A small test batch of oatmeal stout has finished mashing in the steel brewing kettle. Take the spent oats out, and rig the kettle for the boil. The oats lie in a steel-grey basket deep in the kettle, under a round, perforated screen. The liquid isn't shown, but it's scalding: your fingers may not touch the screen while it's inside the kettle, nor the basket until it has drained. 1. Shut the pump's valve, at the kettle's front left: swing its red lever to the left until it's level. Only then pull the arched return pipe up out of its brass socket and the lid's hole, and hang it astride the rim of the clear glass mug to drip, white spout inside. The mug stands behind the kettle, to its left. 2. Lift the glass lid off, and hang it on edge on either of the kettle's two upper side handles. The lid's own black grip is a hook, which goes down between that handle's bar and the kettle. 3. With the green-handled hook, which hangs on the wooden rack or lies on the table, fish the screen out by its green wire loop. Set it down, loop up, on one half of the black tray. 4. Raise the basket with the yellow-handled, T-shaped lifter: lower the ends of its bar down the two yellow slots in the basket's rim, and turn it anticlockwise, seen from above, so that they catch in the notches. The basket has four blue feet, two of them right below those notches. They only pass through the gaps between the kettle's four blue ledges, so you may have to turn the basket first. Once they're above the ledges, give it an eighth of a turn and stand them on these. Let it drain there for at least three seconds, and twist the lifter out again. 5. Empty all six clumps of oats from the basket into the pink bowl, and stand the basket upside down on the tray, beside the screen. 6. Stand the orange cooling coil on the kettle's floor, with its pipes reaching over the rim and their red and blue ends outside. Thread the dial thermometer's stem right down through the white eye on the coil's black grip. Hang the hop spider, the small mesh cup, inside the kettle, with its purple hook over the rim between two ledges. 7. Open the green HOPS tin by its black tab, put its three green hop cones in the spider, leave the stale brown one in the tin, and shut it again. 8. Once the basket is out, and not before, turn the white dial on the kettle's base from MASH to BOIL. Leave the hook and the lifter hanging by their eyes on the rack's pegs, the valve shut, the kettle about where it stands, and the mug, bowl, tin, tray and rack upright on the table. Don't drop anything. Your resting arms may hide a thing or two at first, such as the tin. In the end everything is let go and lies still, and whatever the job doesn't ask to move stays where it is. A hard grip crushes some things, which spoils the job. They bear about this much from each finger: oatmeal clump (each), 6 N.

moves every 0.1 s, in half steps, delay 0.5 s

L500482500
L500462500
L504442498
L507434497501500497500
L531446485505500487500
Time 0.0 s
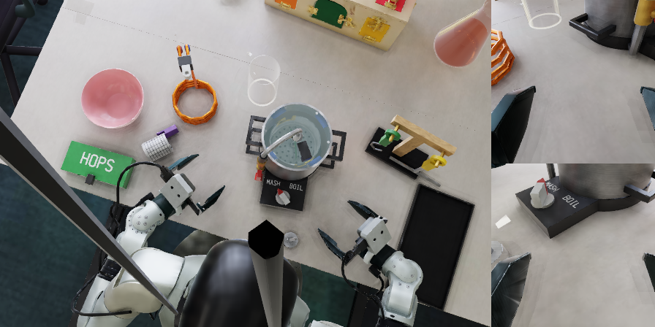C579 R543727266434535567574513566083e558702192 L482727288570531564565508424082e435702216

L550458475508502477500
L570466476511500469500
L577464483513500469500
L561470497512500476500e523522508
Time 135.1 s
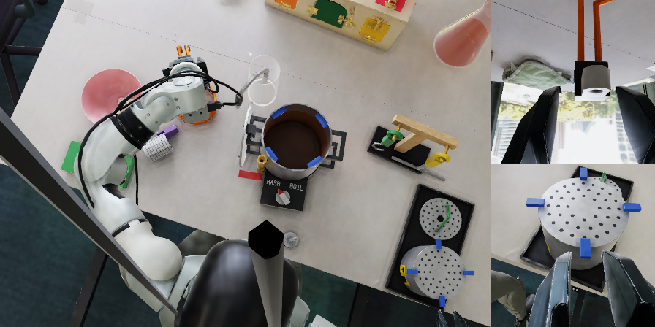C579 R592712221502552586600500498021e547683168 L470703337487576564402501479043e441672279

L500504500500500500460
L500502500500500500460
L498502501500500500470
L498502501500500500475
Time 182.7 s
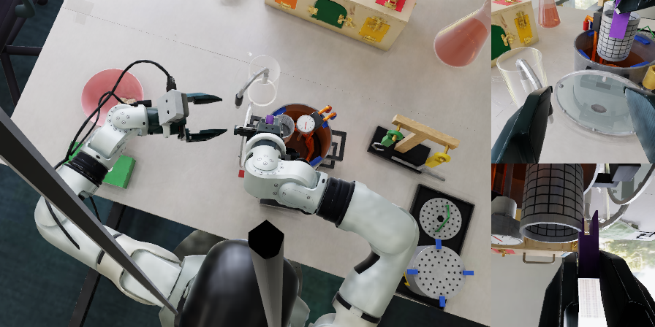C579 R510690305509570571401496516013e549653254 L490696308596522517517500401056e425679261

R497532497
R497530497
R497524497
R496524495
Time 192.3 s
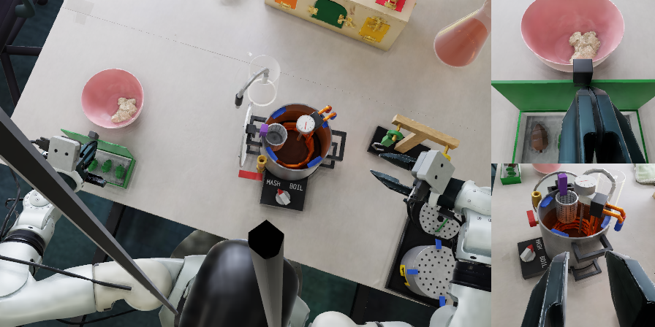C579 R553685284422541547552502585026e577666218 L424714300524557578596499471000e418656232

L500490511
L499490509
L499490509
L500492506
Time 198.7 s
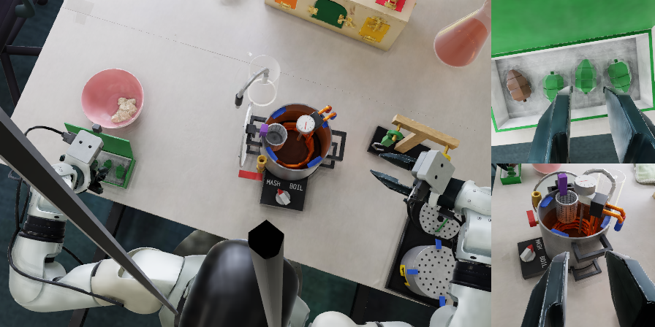C579 R553685284422541547552502585026e577666218 L424729289515593534591500458024e417679234

L501510502
L500506500
L500504500500500500485
L500502500500500500485
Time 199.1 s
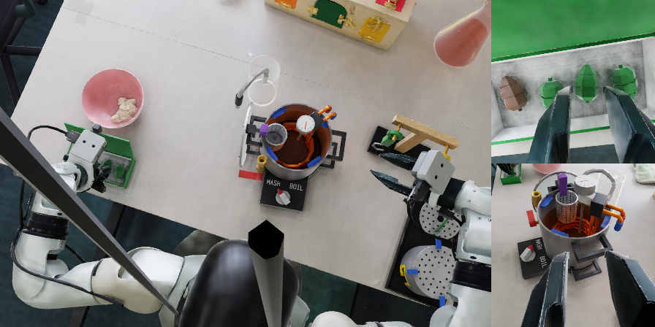C579 R553685284422541547552502585026e577666218 L424732290515593533591500458024e418680235

L500502500502500499491
L500502500499500498492
L500500500499500498492
hold
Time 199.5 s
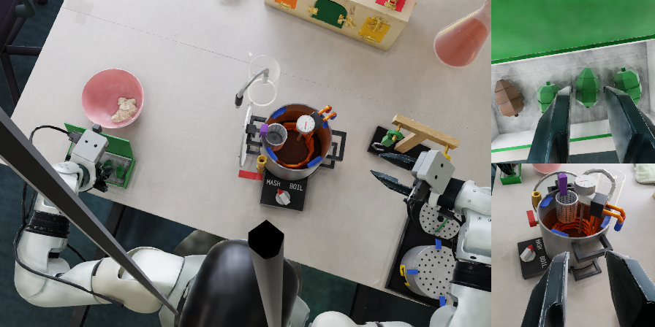C579 R553685284422541547552502585026e577666218 L424733291515593533591500458021e418681235

hold
hold
hold
L500478500
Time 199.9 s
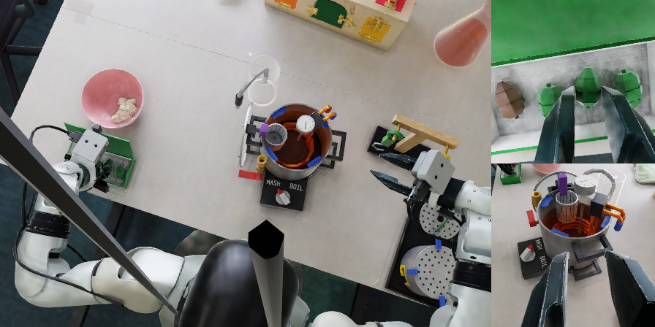C579 R553685284422541547552502585026e577666218 L424733291515593534591500458018e418681235

L500456500
L503442503
L509444505
L536458498501510493490
L559468491500518489490
L602474491497534482490
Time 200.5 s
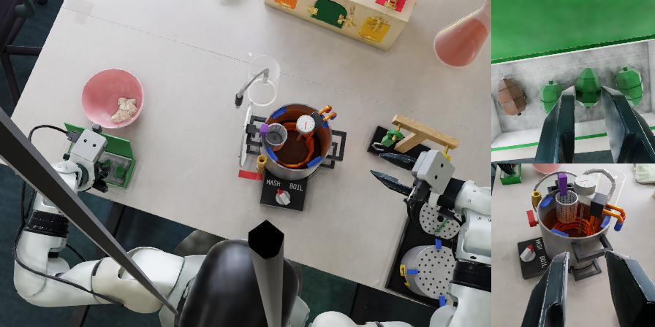C579 R553685284422541547552502585026e577666218 L423732291515593532591500459018e418680236

L629472493496544476490
L645468510499550472490
L644468519502550473490
L638460536505550476490
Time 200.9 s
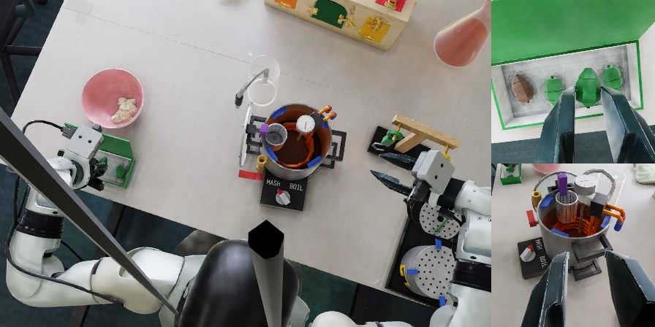C579 R553685284422541547552502585026e577666218 L426724290517593532590498457018e417677237

L633454541507548480490e524446585
L603458536507536484490e523434566
L579466524503526486490
L565468521503518486490
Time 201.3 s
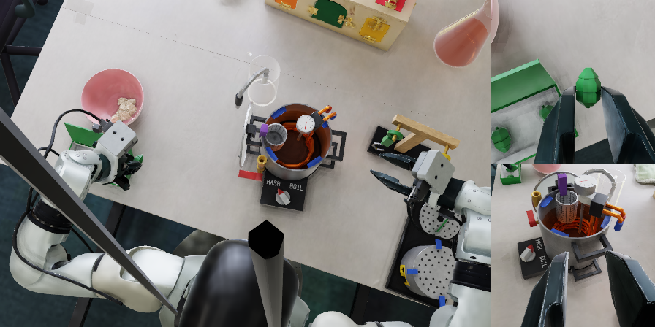C579 R553685284422541547552502585026e577666218 L448718292537589526575488435018e418676243

L560466525504518490490
L558468520503518492490
L552480511498518496490
L544488508497516503490
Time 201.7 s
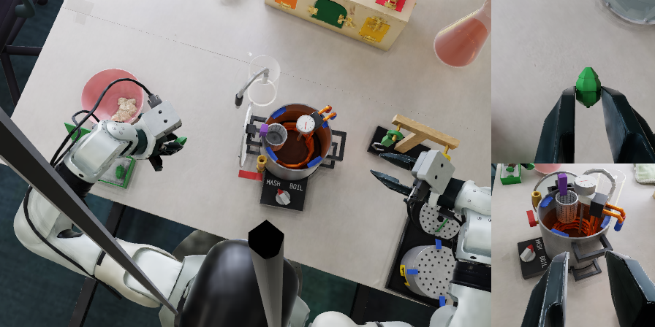C579 R553685284422541547552502585026e577666218 L469709299551584519553487416018e422669257

L544474517504516505490
L572456518509526507490
L597446516515536509490
L601464504512538519490
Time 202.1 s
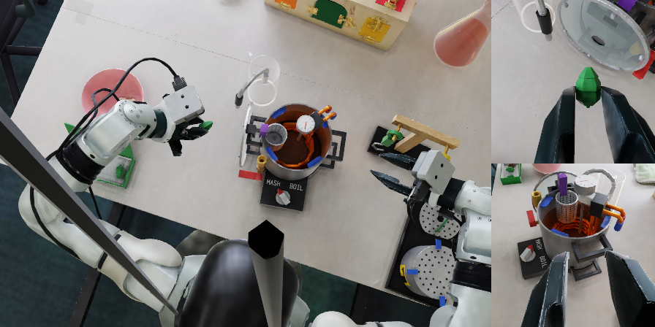C579 R553685284422541547552502585026e577666218 L483700303562577515537488408018e428664266

L585490497509534527490
L568524487505532533490
L557544485505532534490
L536542487505524528490
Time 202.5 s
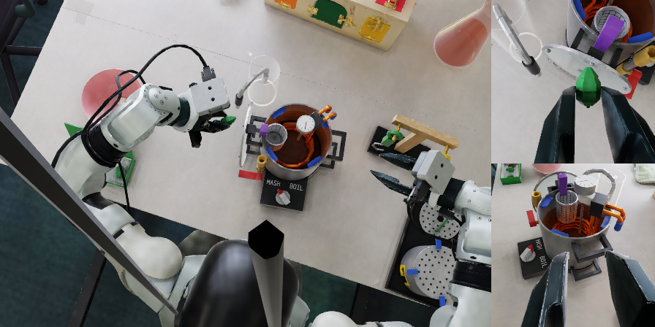C579 R553685284422541547552502585026e577666218 L495693305563577510523493403018e436666275

L524526495506516519490
L510504503506508508490
L508498503505504502490
L505494502
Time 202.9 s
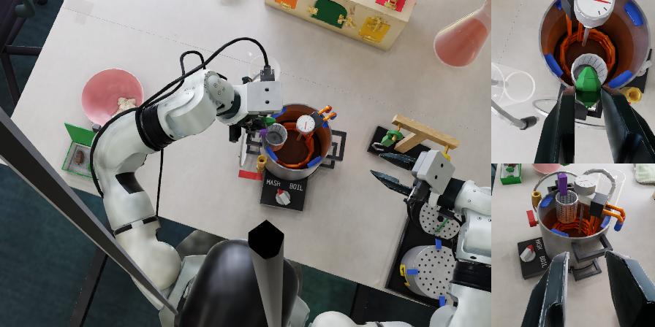C579 R553685284422541547552502585026e577666218 L510692303553585499501499400018e452662284

L508488503
L508486503
L508486503
L507488501
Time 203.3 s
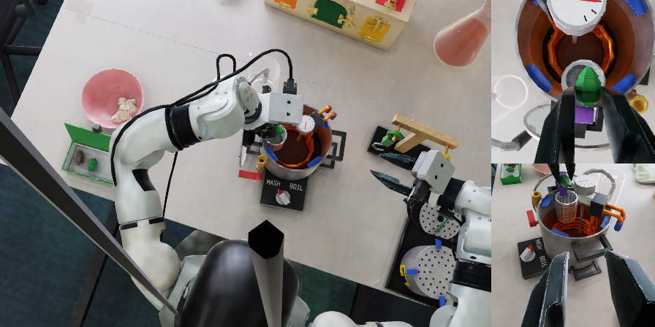C579 R553685284422541547552502585026e577666218 L513697301542590495492499400018e459661285

L504490500
L504494500
hold
hold
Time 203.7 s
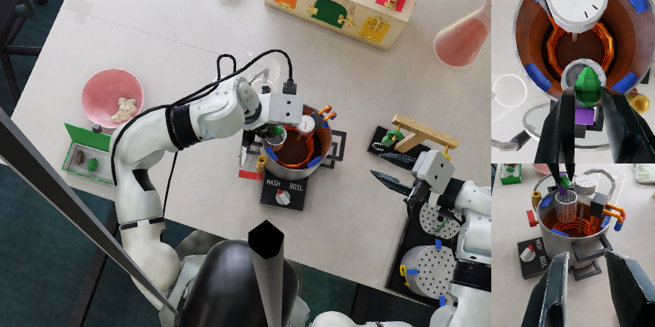C579 R553685284422541547552502585026e577666218 L514698301542591496492499400018e459661285

hold
hold
L500514500
L500524500
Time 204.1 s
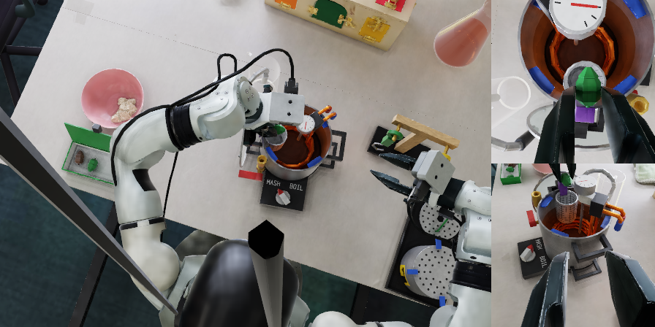C579 R553685284422541547552502585026e577666218 L514696301543590497491500400018e459661285

L502530499
L504522498
L504518498
L502518499
L499520498
L499518498
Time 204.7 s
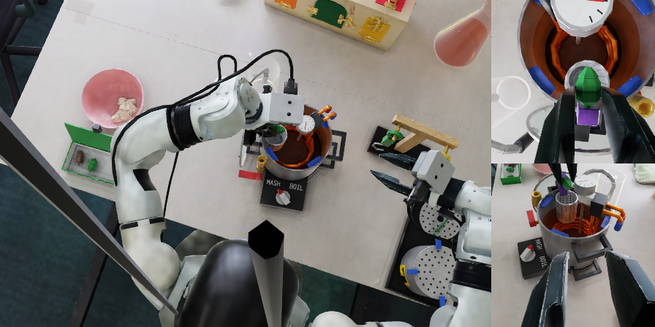C579 R553685284422541547552502585026e577666218 L514699302543590497492501400018e459662286

L501516497
L502510499
L501506497
L499504498500502500514
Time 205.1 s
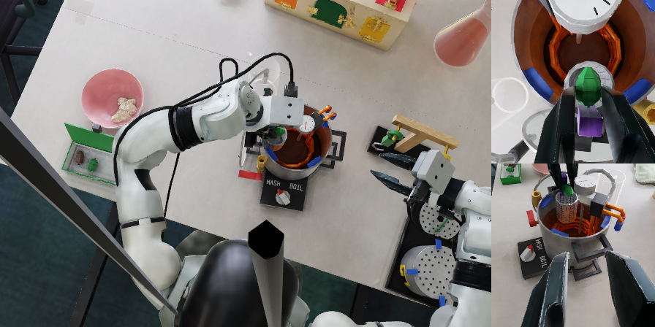C579 R553685284422541547552502585026e577666218 L515702302543590497492500400018e459664286

hold
hold
L497504499498500501492
L497502499498500501491
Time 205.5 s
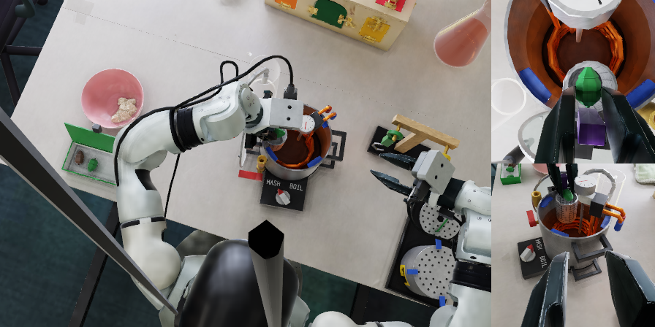C579 R553685284422541547552502585026e577666218 L515704302543590497492501400018e459666286

L498502501498500501494
hold
hold
hold
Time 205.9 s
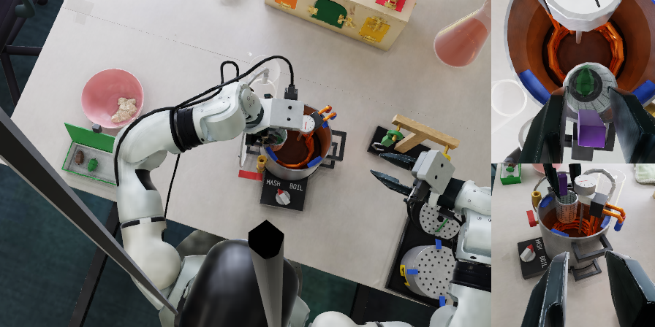C579 R553685284422541547552502585026e577666218 L515704302543590497491501400029e459666286

hold
hold
hold
hold
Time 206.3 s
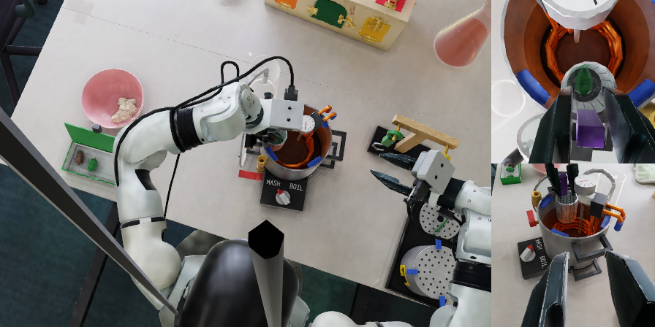C579 R553685284422541547552502585026e577666218 L515704301543590496490500400022e459666286

L496478500
L491456499
L479444502500494496500
L470446501498488494500
L442456500494474485500
L419464497493462477500
L396494493488452477500
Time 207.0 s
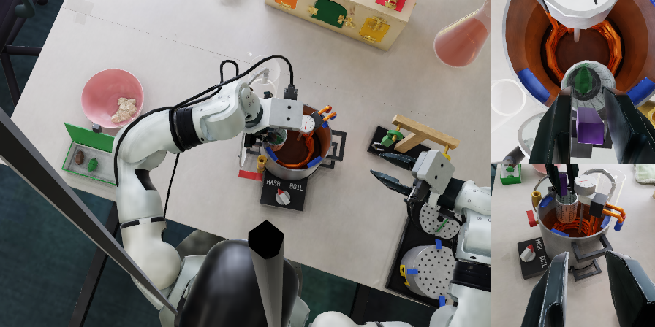C579 R553685284422541547552502585026e577666218 L514702302543590496490500400022e458665286

L394514485487450479500
L416526480488460487500
L438522480493468492500e437492441
L451524481494474496500e451474444
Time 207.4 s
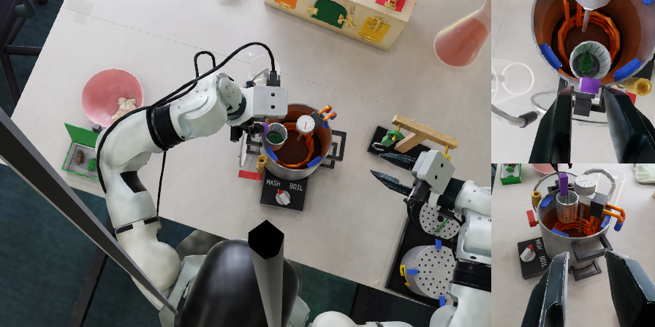C579 R553685284422541547552502585026e577666218 L503694304549587502508498400022e449663282

L450534479490474497500
L456542472487476499500
L456532477490474502500
L456530477490474502500
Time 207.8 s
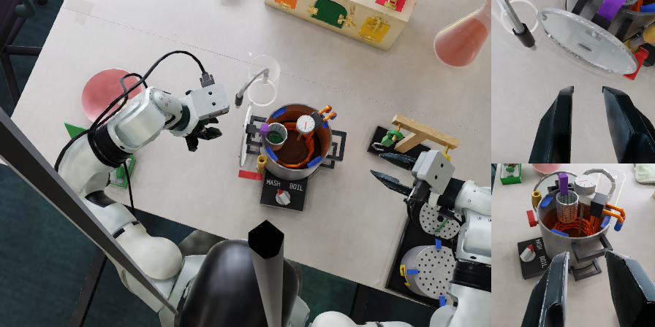C579 R553685284422541547552502585026e577666218 L486700303552585509533490406022e434667274

L459532478490474502500
L431542470488462507500
L405556457482448514500
L370560452479436524500
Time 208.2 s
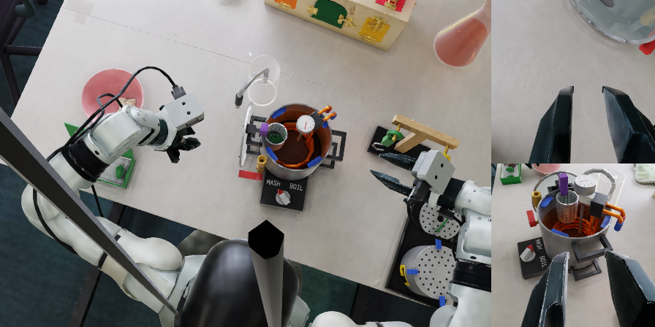C579 R553685284422541547552502585026e577666218 L475707299547587513550485415022e427661264

L363558450480434525500e490496470
L362548459485438528500
L361546457484440530500
L388536459485454526500
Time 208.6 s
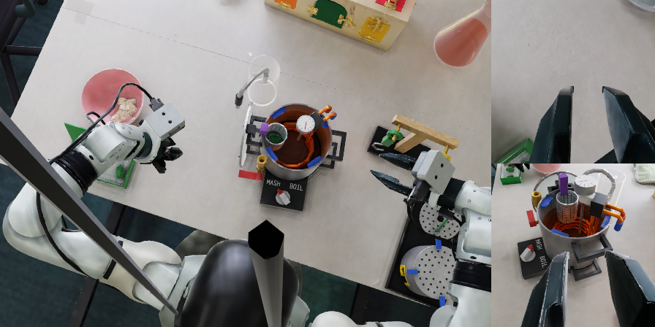C579 R553685284422541547552502585026e577666218 L461714295536592517569486429022e428648256

L418524469489466520500
L453516476492480512500
L471510482494488507500
L484506487494492502500
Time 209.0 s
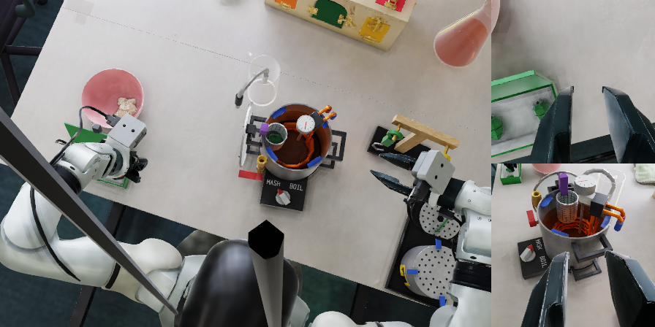C579 R553685284422541547552502585026e577666218 L444720291521595522588492453022e428645251

L487504488494494502500
L486504486494494502500
L491504489494496502500
L493504492
